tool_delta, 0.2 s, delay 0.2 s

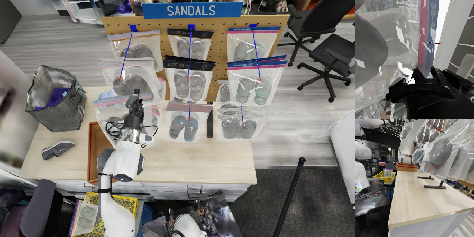R -208 700 519, 9 -8 99, -10 -99 -7, 40. Camera 1447, -6 87 49, 100 6 0

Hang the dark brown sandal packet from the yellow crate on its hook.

R497535518500500500460
